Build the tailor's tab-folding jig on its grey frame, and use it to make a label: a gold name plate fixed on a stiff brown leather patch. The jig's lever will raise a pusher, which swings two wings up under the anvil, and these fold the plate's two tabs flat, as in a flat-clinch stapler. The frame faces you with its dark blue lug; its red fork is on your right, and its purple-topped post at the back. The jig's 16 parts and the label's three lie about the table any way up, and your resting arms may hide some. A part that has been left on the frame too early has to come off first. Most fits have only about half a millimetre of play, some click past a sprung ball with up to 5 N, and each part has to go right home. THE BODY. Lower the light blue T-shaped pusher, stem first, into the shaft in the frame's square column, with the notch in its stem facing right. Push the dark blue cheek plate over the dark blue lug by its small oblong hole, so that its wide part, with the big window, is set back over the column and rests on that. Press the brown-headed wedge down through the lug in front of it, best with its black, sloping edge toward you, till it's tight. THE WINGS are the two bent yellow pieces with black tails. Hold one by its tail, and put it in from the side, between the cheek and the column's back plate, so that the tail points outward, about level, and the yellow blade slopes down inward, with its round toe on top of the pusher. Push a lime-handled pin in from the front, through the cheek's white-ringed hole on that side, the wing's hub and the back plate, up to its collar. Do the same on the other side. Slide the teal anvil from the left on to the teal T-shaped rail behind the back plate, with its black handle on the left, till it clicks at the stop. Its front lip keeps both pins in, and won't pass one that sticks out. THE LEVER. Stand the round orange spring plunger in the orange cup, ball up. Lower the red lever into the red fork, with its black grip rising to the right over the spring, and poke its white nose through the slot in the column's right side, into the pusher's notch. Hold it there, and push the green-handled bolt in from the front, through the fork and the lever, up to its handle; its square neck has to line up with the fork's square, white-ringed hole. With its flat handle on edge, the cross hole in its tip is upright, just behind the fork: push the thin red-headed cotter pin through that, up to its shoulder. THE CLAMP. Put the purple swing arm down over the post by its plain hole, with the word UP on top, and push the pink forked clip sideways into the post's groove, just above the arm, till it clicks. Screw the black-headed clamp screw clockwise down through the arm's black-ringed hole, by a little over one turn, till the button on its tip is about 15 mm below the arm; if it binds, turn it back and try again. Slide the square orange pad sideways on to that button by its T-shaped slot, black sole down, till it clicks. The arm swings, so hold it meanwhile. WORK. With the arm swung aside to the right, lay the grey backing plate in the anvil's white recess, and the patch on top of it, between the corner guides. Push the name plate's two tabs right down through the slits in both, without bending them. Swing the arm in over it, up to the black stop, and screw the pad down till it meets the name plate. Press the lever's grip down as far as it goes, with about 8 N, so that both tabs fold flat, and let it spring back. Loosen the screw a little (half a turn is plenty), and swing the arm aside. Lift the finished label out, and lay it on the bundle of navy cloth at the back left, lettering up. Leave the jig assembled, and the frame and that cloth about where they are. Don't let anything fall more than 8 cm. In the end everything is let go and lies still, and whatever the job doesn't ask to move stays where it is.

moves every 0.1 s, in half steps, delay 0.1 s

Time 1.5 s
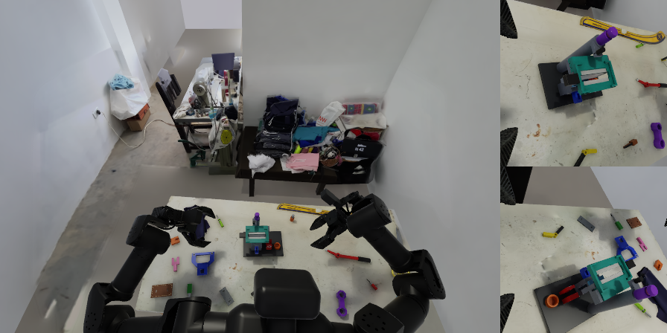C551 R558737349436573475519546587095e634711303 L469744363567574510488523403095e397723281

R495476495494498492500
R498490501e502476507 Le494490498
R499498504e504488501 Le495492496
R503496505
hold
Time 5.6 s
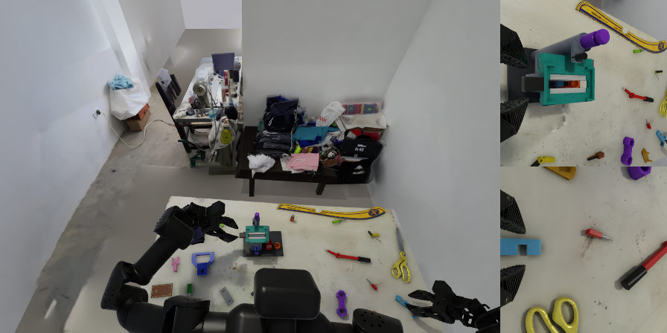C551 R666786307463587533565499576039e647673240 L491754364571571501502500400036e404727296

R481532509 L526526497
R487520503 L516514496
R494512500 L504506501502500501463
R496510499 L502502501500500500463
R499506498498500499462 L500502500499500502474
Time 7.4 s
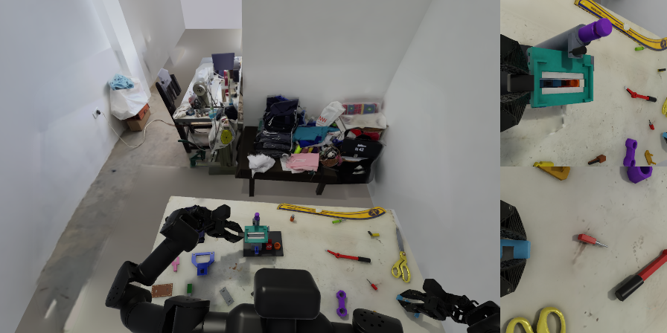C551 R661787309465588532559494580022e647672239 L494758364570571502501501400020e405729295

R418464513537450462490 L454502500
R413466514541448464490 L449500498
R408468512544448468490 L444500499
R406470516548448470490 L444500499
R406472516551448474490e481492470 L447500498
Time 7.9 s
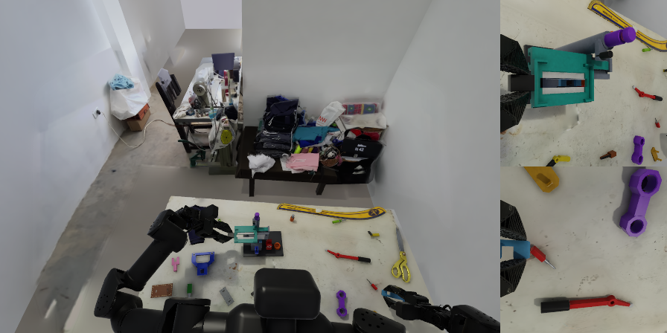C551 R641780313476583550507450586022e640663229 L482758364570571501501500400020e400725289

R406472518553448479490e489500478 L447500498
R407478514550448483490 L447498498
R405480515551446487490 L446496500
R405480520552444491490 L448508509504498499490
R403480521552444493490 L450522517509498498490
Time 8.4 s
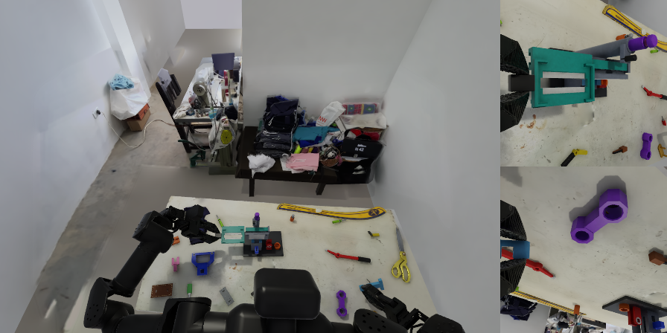C551 R616774316457558569460419543022e639666225 L468759364570571502502501400020e397723282

R403482521551442495490 L465566528513496497490
R401482521551440497490e540546559 L479600538515496498490
R402484523548440499490e542548576 L496608524511500499490
R398490516543438501490 L502598515509502498490
R398488518543436501490 L506568510507502498490e527538501
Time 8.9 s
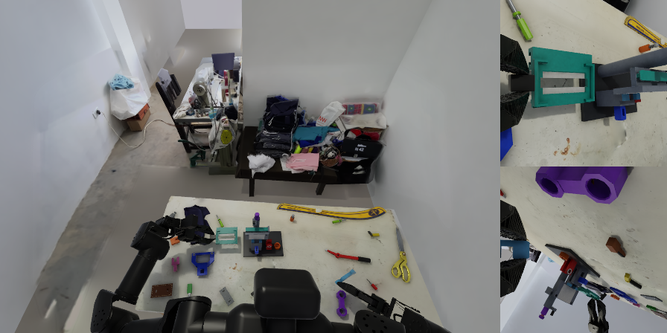C551 R590769320422530555451416477022e647678237 L461779370570571511503512401020e401730278

R397486522543434501490 L505550505
R396482525543432501490 L507518506
R393482527543432501490 L504500507
R391480528542432499490 L502492509
R387478527540430498490 L502492507
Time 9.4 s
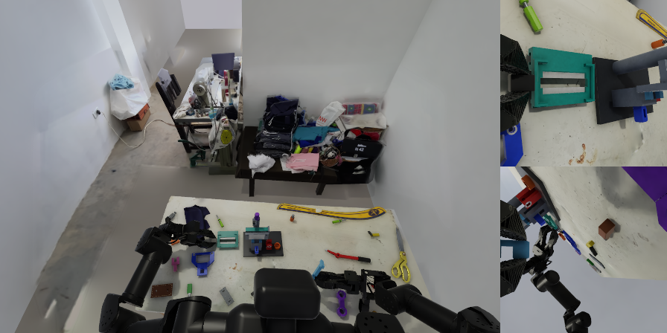C551 R564767323402518507483434426022e651693263 L461789371570570511502514401020e404735278

R382474528538428498490 L503494505
R376476528538428496490 L505494505
R379474527535436493490e433544639 L503494503
R384472524531442492490e422534628 L501496502
R405474520521458498490
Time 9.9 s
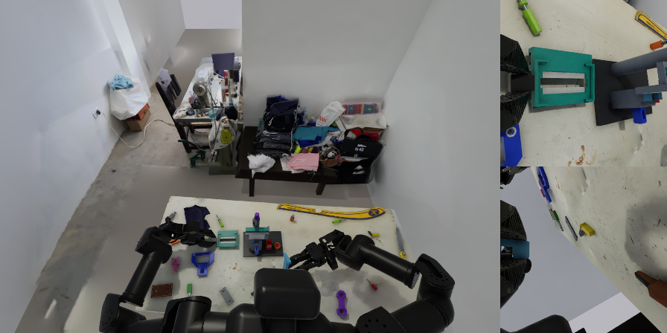C551 R535763327416529455532459414022e641704296 L462788371570570512502514401020e404735279

R430482514515470498490
R466490511509486498490
R488490507
R500496506
R500496506
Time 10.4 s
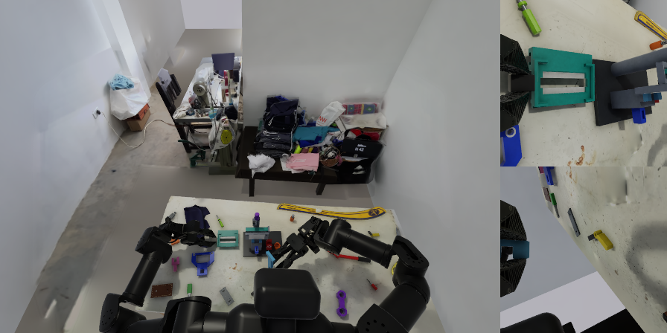C551 R524760329426535443547466418022e630707310 L462788372570570512502514401020e404735279

R500496506
R500496506
R499498504
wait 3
L500506500501500502490
L500510500
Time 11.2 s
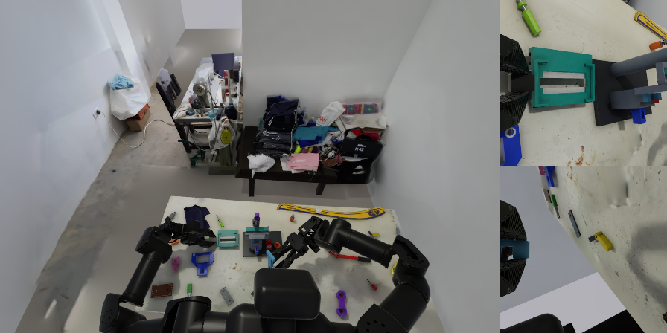C551 R524760329425535443546466418022e630706310 L462788372570570512502515401020e404735279

L501510496501502504490
L499514496
L499516496
L499516498
L499516498
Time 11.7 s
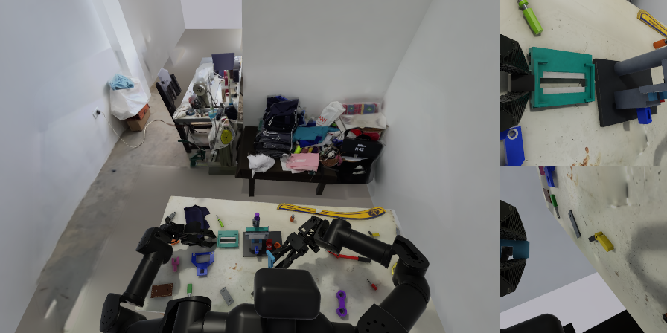C551 R524760329425535443546466418022e630706310 L462790372569571512501516401020e404735279

L499510498
L499506498
L499504498
L499504498
L499504498
L499504498
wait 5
L500500500499500502517
L500500500499500502517
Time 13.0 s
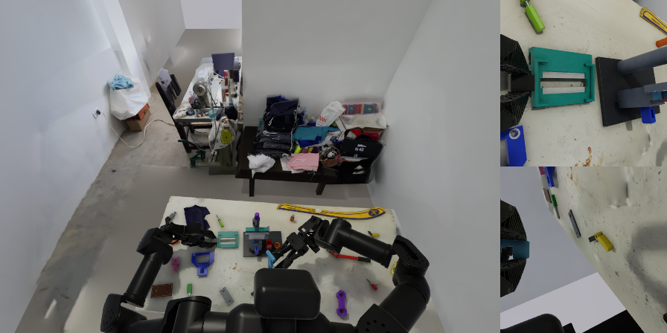C551 R524760329425535443546466418022e630706310 L462791372569571512501515401020e405735279

L500500500500500500514
L500498500500500500506
L488486499
L474474497
L474456491508508500529
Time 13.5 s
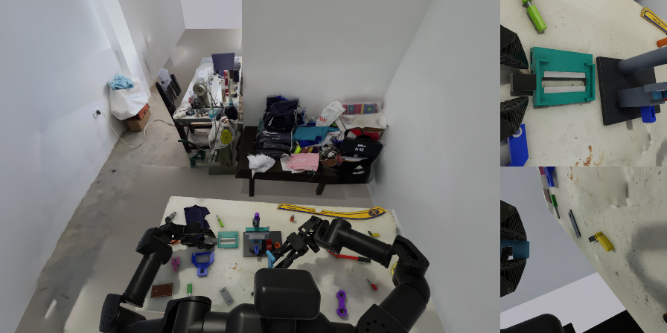C551 R524760329425535443546466418022e630706310 L460790371569572512501515401035e404734278

L479444486517516498529
L524438473533534494521
L566436464546550492508
L584434457550558493500
L584430459552558493500
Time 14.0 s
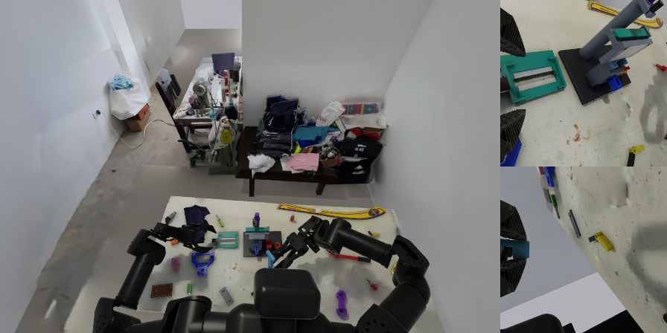C551 R524760329425535443546466418022e630706310 L466775365575566510474542413063e402732276

L583428463553558496500
L581430462552558500500
L578432463551560504500
L576436465550560505500
L575440467552560508500
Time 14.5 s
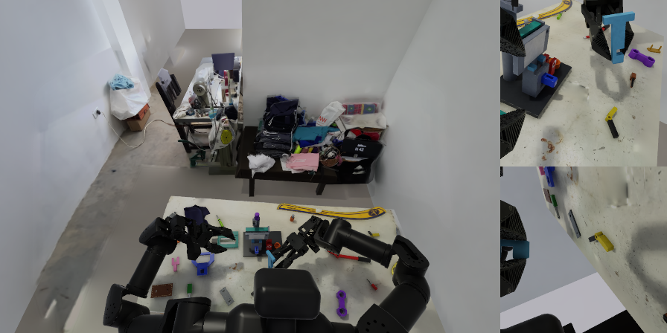C551 R524760329425535443546466418022e630706310 L487758354577563497440572465063e406734286

L573444468551562510500
L573446468550562514500
L572446470550562516500
L573448468549562518500e538442610
L571450468549564518500e544424612
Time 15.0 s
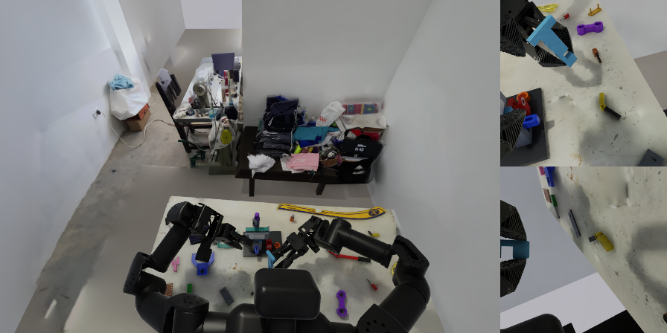C551 R524760329425535443546466418022e630706310 L505746345564576487431564534063e416731309

L559452473547558517500
L559452475542552514500
Re499490504 L545466481531540507500
Re499490504 L532480488524528504500e524446540
L514492495512512503500e503460519
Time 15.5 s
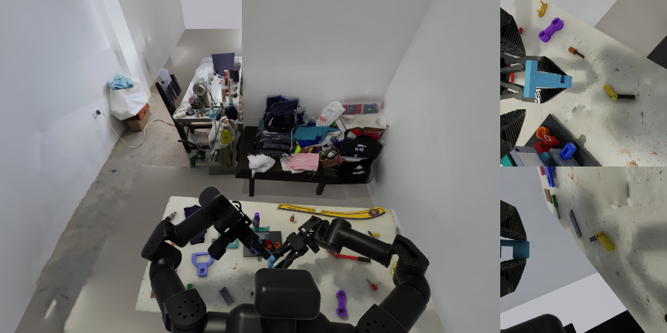C551 R523760329425535443546466418022e630706311 L519736338550586490451537579063e428718329

L501494504506504502500
hold
hold
hold
hold
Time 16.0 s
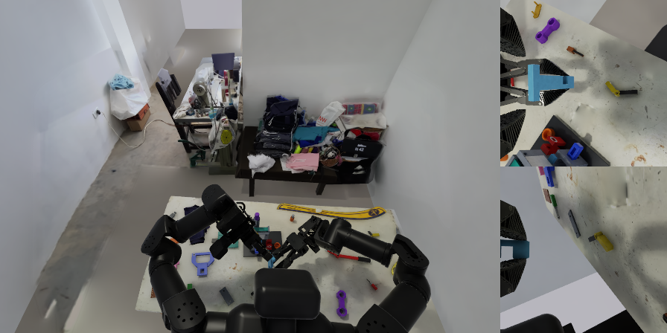C551 R524760329425535443546466418022e630705311 L520735338549587491454534582063e429714331

hold
L509516498
L518532497496500499500
L521538493
L520536495e501504498
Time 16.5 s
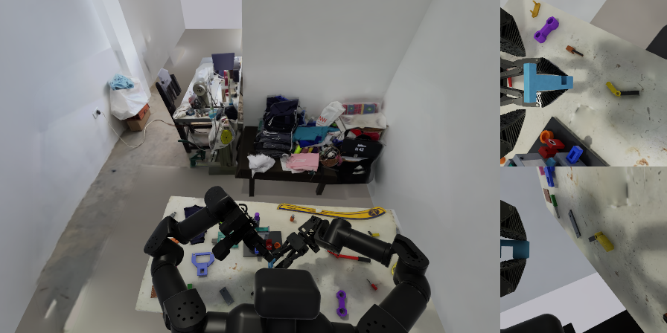C551 R524760329425535443546466418022e630705311 L523739338549587491454534582063e430716331

L514524495e493488502
L501514502
L499506502502500501475
L500504500500500500475
L500502500500500500481
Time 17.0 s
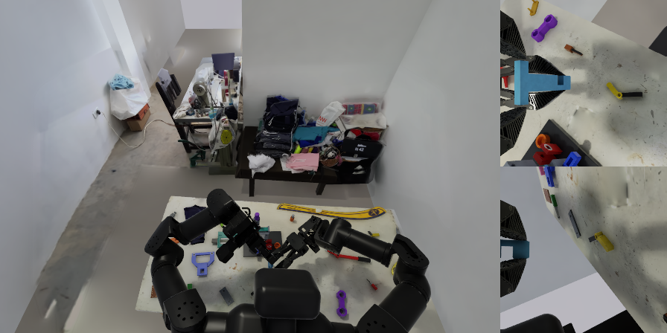C551 R524760329425535443546466418022e630705311 L525744337549587490454535582055e430716331

L500502500500500500487
L500502500500500500487
L500500500500500500487
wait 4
R502500501500500500514
R502500501500500500511
R502498501500500500509
hold
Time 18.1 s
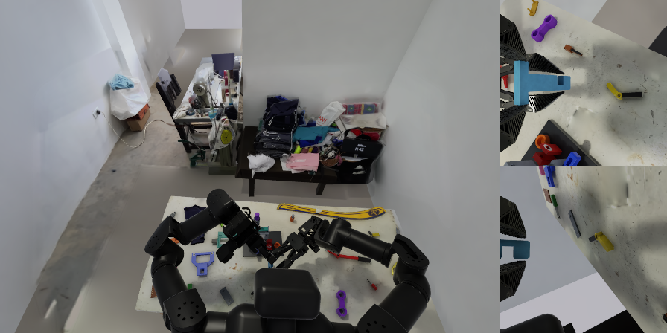C551 R524760329425535443546466418030e630705311 L525744337549587490454535582052e430716331

R516494511 Le493486502
R528488520 Le491484502
R537482531496504499500 L497498503
R542480530492504498500
R535484516472512495500 L507476512508488515490
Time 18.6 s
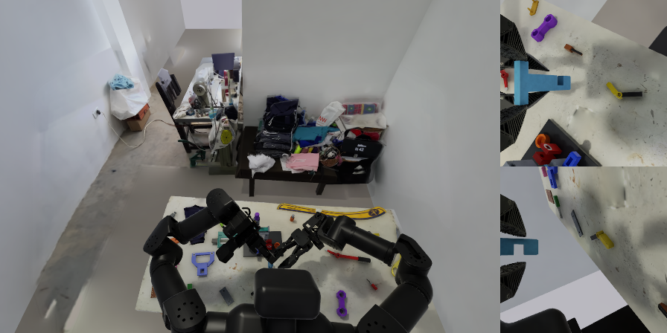C551 R529757333425534443546464419032e631704310 L525744337549587490454535582052e430713332

R524486502453522491500 L513452526517476528490
R525492492442528486500 L510438546522458533490
R527494491434530484500 L502442561522440533490e515382527
R527498493432532483500 L485470562522434527490e499404510
R528500495434534484500 L469494566525432521490
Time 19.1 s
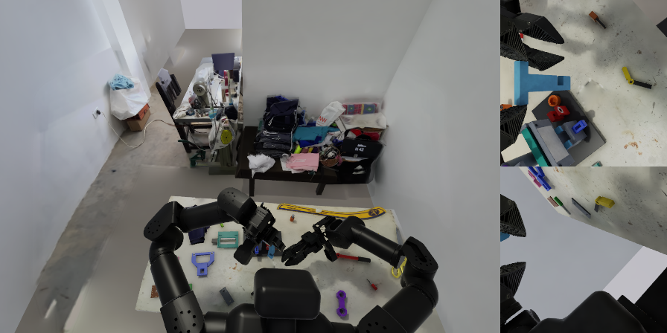C551 R536753333415514449524424439032e634702307 L526733348524596516420510559052e433697337

R530502496433536486500 L458528557526434511490
R530506498433538486500 L454548548528438504490
R532510498433538486500 L452564532525448499490e467502483
R534510497433540486500 L457570521523458492490e465502482
R534512497433540488500 L469550523516476494490
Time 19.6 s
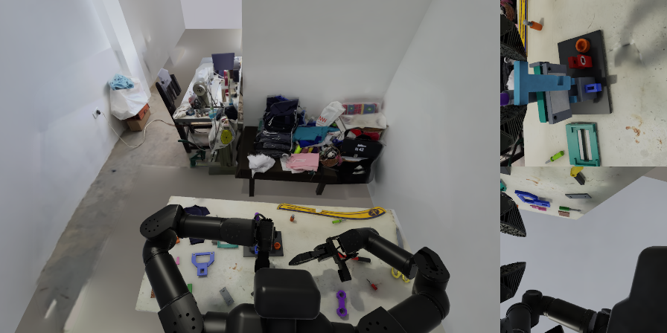C551 R542752333403501477500400492032e640702298 L514742362500589546400497505052e429693336

R536514497434540490500 L486540515505490495490
R536516497434540490500 L496518514505496497490
R536514495434542492500 L500506506e498464501
R535514495433542494500e530486407 L505498505e499452502
R536514497433540494500 L502492509
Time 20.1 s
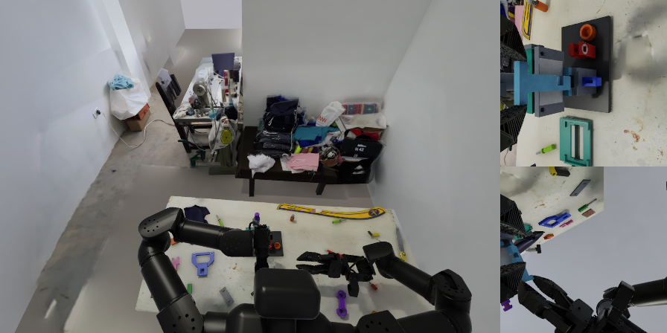C551 R550754335401507513501414552032e648699281 L511749364497587549400498497052e426692334

R534516497432540498500 L502496507
R532514498432540500500 L505496505
R527512501431538502500 L503498505e500462500
R525510507432536504500 L501498504e501454498
R518508511438530506500 L497494503
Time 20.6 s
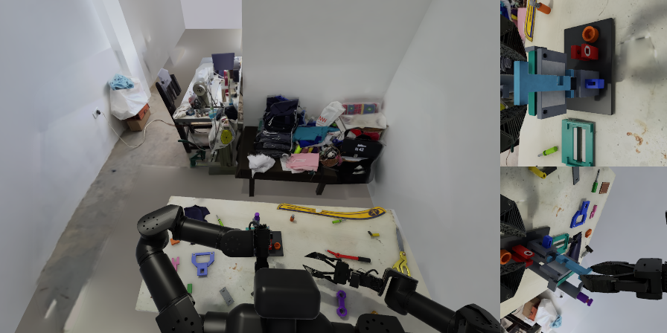C551 R558758338411526539527461588032e652692259 L511749365498587550400499497052e426687335

R513504514443524505500
R507498512458514503500
R505492514474508503500 Le502464499
R504496509487504501500 Le502466499
L497498503
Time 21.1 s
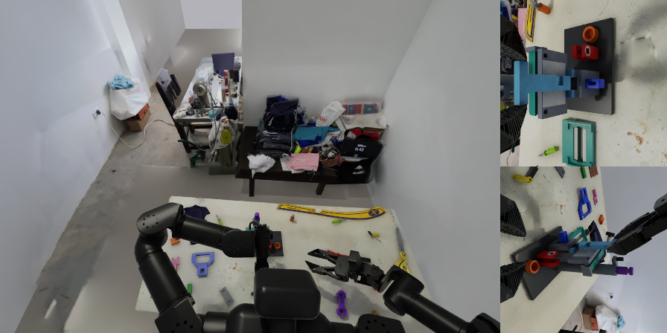C551 R561760342417539540543500590032e651688252 L511749365498586550400499497052e427683335

hold
hold
hold
hold
hold
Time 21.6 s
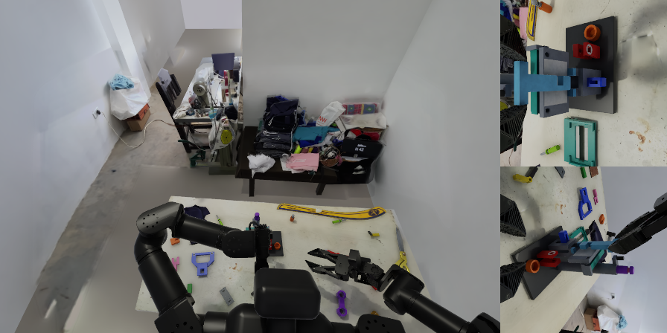C551 R561759342417540540543500590032e651688252 L511749365498586551400499497052e427681334

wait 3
L499502502
L501504504
L500506506
L500508506502500499490
L499506504e499486498
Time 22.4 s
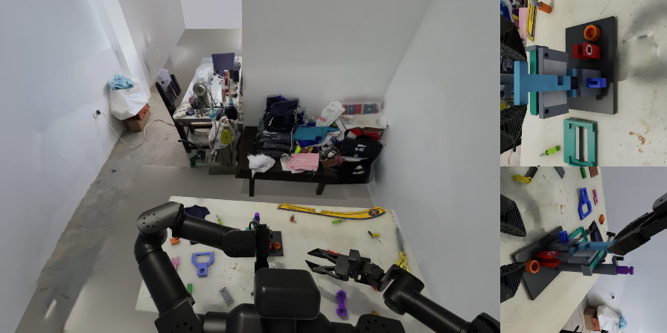C551 R561759342417540539543500590032e651688252 L511749366498586551400499497052e427681335

L498506499e501484498
L497498503
hold
hold
hold
